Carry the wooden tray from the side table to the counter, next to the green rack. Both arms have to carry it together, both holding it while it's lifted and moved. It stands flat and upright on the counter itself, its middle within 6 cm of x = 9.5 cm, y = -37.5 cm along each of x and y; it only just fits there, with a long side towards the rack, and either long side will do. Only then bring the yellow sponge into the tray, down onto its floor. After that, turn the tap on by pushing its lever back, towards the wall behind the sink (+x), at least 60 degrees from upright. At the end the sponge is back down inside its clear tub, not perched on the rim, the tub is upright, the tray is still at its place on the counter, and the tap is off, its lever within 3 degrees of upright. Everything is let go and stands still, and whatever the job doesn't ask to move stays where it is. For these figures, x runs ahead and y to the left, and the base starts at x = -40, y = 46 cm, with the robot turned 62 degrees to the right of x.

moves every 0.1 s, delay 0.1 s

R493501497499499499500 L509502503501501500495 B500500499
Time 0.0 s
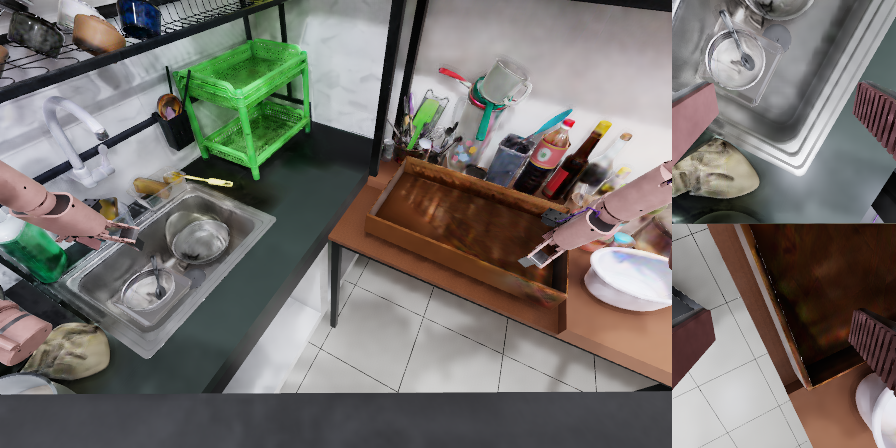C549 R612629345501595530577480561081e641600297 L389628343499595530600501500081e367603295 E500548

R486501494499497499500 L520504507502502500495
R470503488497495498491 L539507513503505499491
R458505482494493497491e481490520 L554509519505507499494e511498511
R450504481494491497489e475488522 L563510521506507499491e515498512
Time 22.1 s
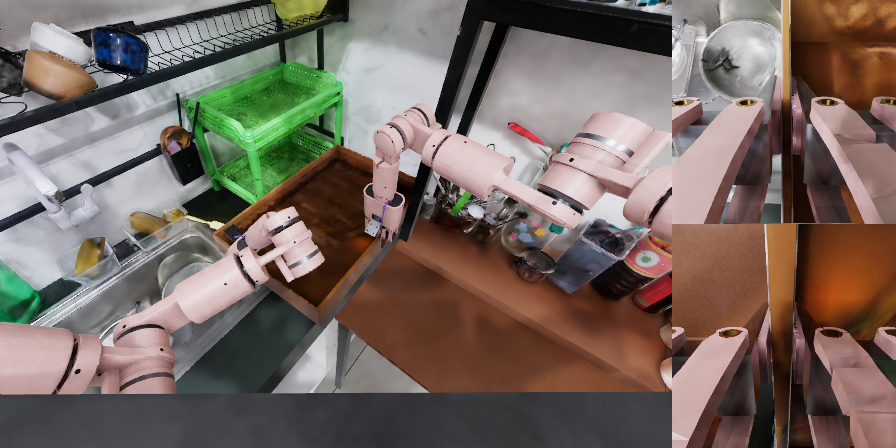C548 R537654375511599513419501559010e575562320 L442653361451580535559501581004e436603290 E500548

R513509517 L511504521
R507510508 L507508511
R504511502e498504499 L503510504
R502512499 L501510501e497496508
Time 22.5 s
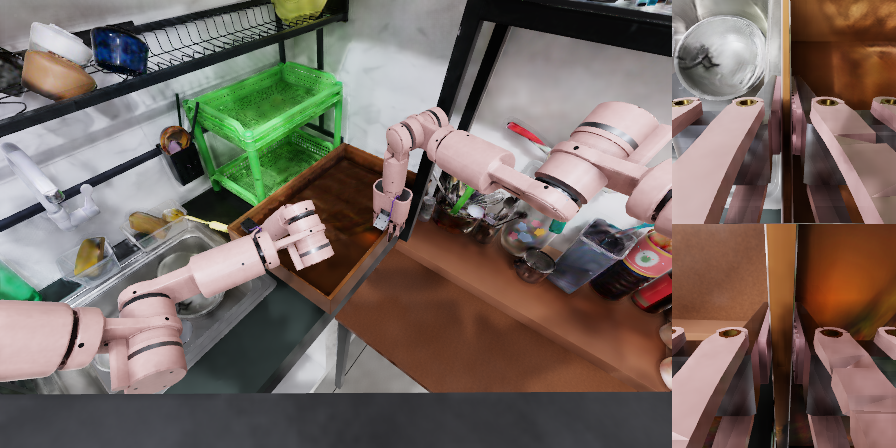C548 R541658380511598514420501559010e571559319 L446657367451579536560501580005e438597297 E500548

R501510498 L500508500e494497509
R501506499 L499504502
R501503499
hold
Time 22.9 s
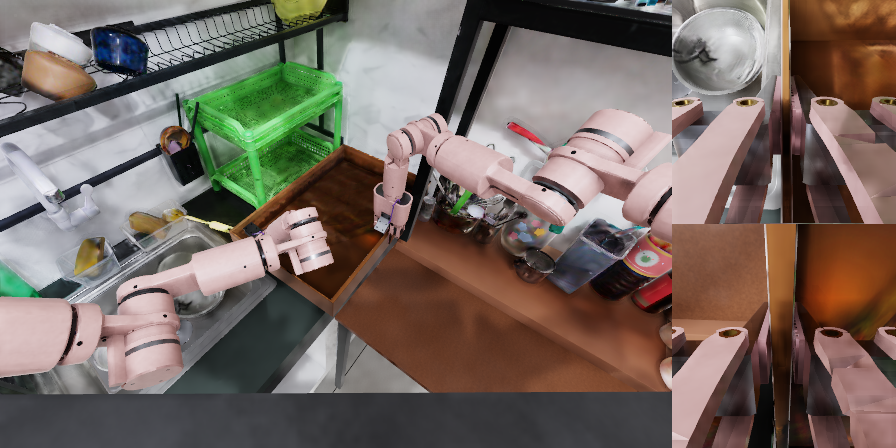C548 R541660380511598515419500559010e572560319 L447659367451579536559500581004e437596298 E500548

hold
hold
hold
hold
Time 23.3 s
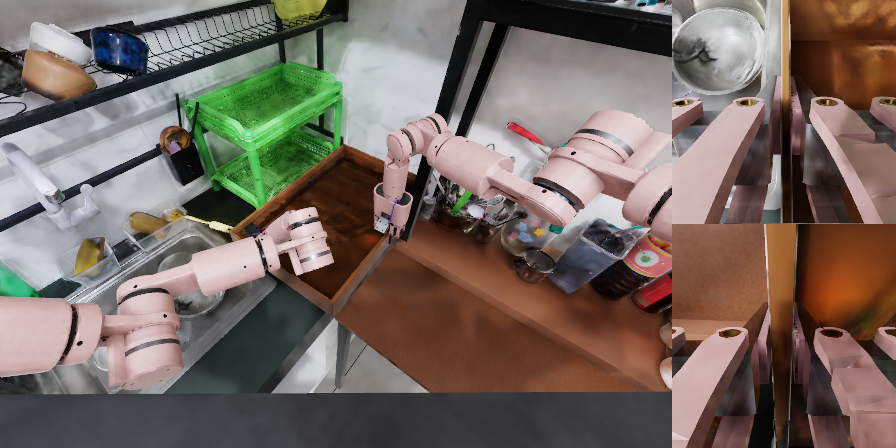C548 R541660380511598515419500559010e572560319 L447659367451579536559500581004e437596298 E500548

R499500500500500500527 L500500500500500500531
R500500500500500500527 L500500500500500500531
R500500500500500500522 L500500500500500500525
R500501500500500500506 L500500500500500500507
hold
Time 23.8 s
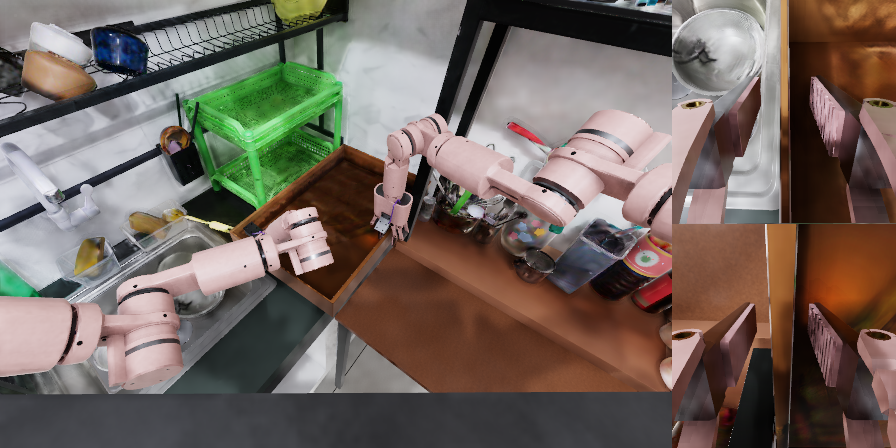C548 R541660380511598514419500559035e572561319 L447659367451579536559500581033e437596299 E500548

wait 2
R500494499 L503495498
R499489498 L506491495
R498479498 L511481491
R498470496 L516473487
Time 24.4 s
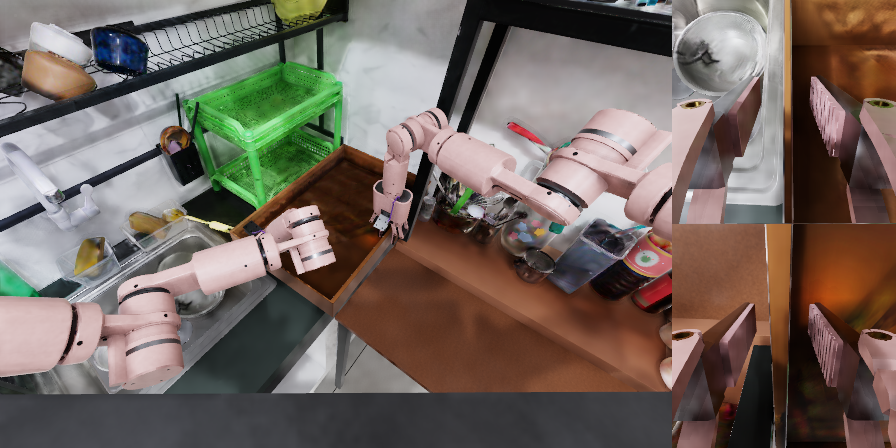C548 R540656379511598514419500559035e575561321 L448656366450579536559501581033e437596299 E500548

R499469492 L503472485500501500510e493502505
R502471488 L487474484500503500510e478513507
R506477483 L460479484500505500514
R508482478 L443484482499505499509
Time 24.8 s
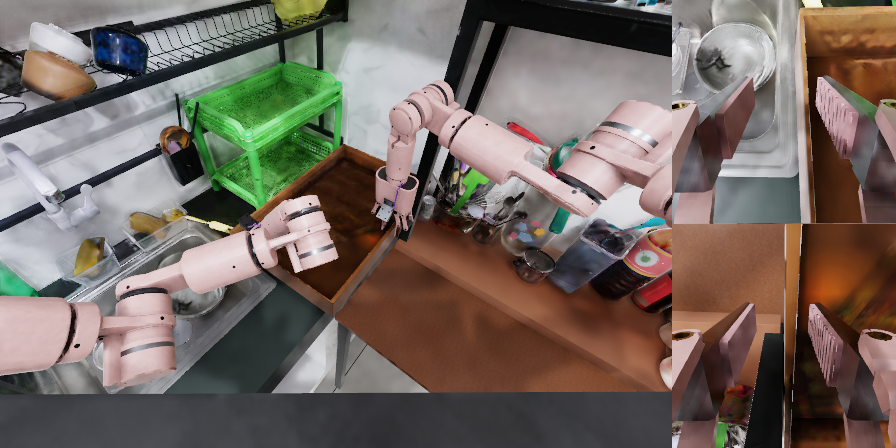C548 R540643375511598514419500559035e583561324 L446643359452579538562500579043e433598299 E500548

R509485476 L434487481499505499512
R509486476 L433486481500506499508
R509486476 L432486482500506500510
R508486477 L433487483500506500506
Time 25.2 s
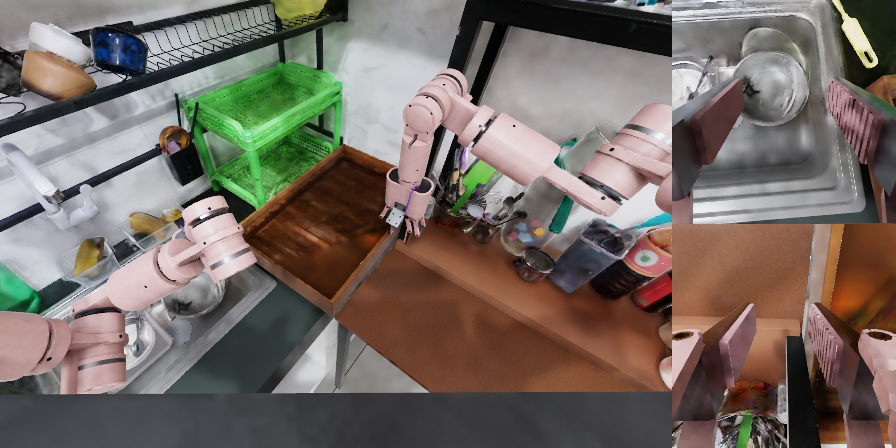C548 R544635363510598514419500559035e593563326 L415636350457580541569500572057e407610297 E500548

R506489483 L435494489501508500506e441514483
R504492488 L437501495502511501500e435513473
R502496494e502505499 L439510500502514502505
Re499505499 L441516504503516502500
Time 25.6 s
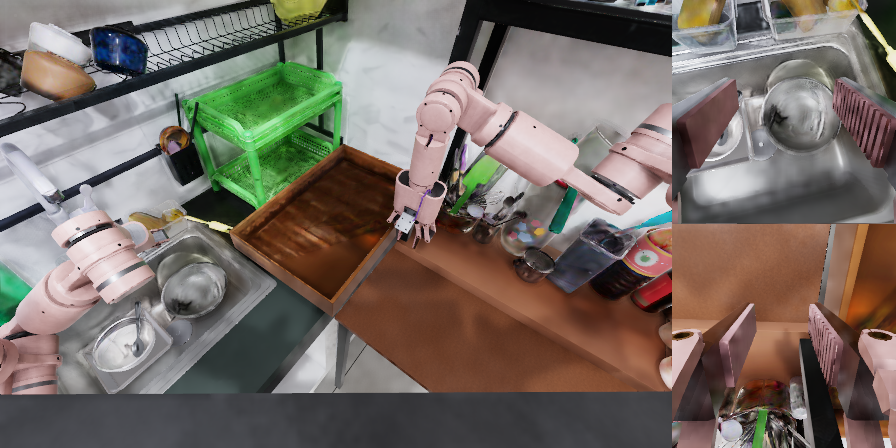C548 R546632357510598514419500559035e597563327 L389635348464578551580498559062e378612285 E500548

L440518505503516503500
L438518504502516503500
L438518503502516503505
L437518503503515504505e448447418
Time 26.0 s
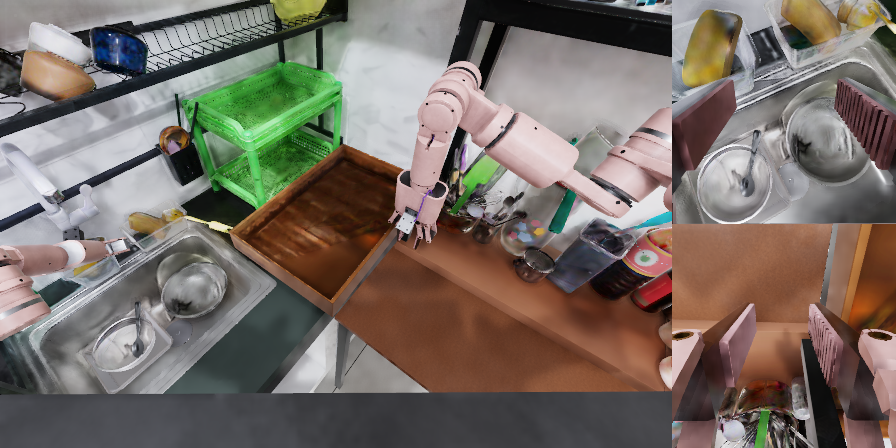C548 R546632357510598514419500559035e597564327 L369641352476575562592497539064e347604262 E500548

L438518502502514504500e469452431
L441517502502514503500
L457512502502509502500
L470508499501505502500
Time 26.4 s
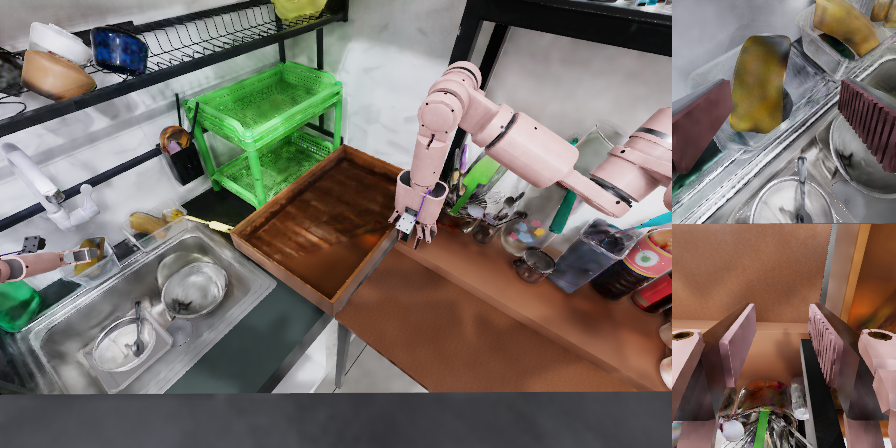C548 R546632357510598514419500559035e597564327 L347648354488571569598499518067e332585236 E500548

L488503500500503501500
L495502499
hold
hold
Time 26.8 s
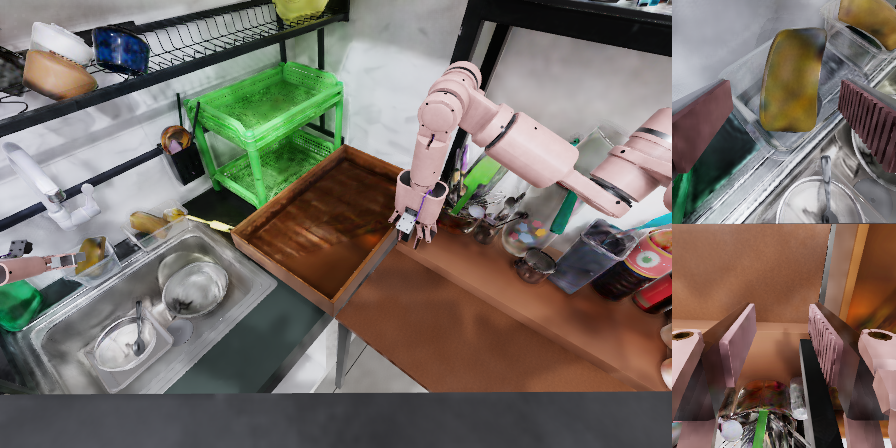C548 R546632357510598514419500559035e597564327 L341650354489571570599501515067e331581234 E500548

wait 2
L500509511501502499500
L500519522501503499500
L499520520
L500517516
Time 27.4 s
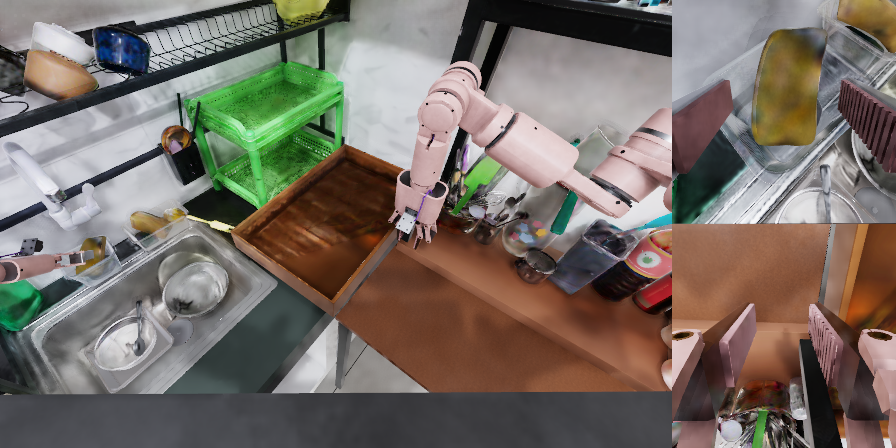C548 R546632357510598514419500559035e597564327 L342655360492570571599499512067e331584239 E500548

L499516513
L499515511
L500512509
L500510508
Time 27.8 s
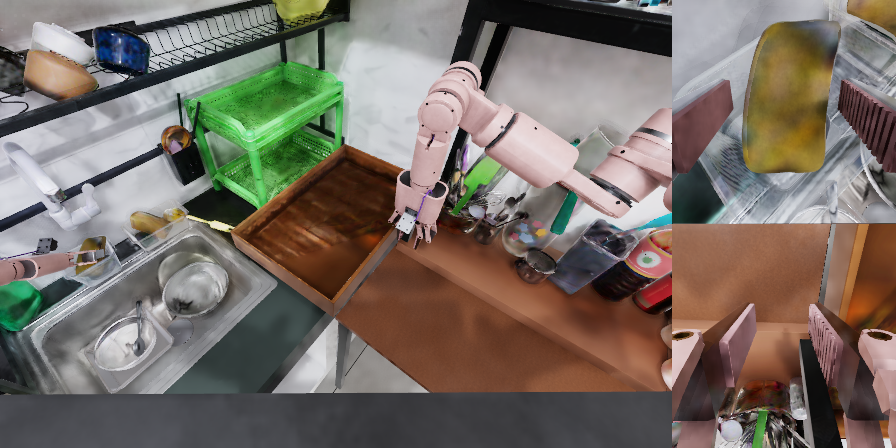C548 R546632357510598514419500559035e597564327 L341661365492570571599499512067e333588244 E500548

L500507506
L500506505
L500503503500500500476
L500501501500500500476
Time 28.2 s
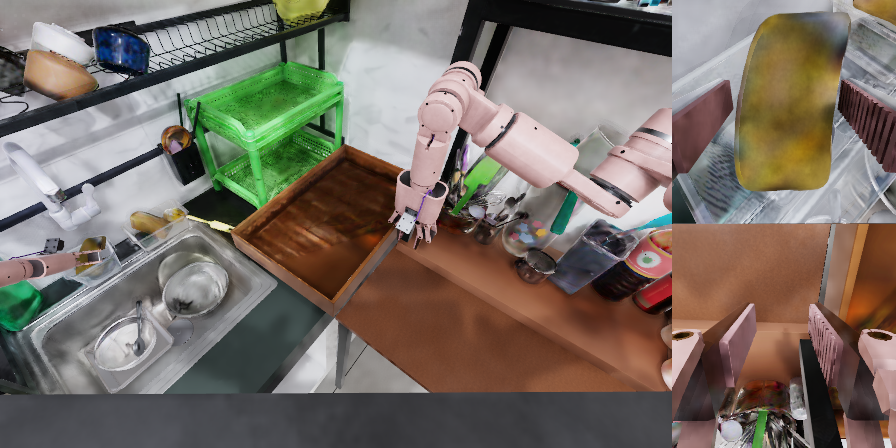C548 R546632357510598514419500559035e597564327 L341664367492570571599499512064e334590245 E500548

L500500500500500500483
L500500500500500500492
L500500500500500500492
L500500500500500500492
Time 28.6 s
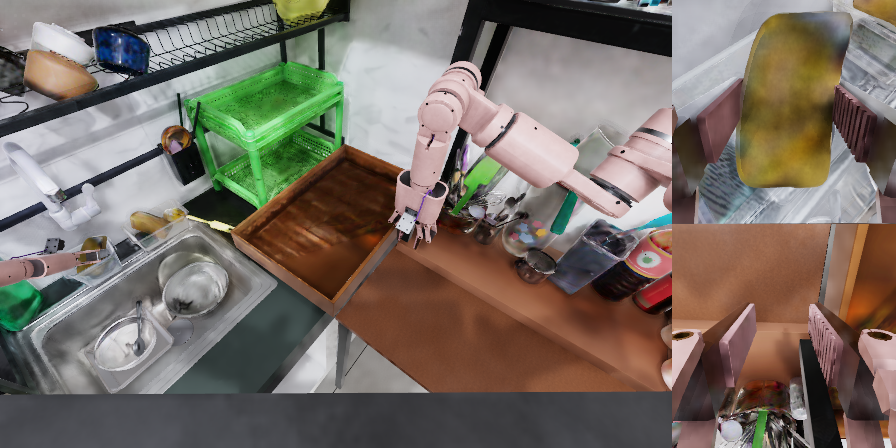C548 R546632357510598514419500559035e597564327 L341664367492570571599499512051e335592244 E500548

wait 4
L500496501504499501490
L499491501508498501490
L499482500511496501490
L499474501514495502490
L502472498507497500490
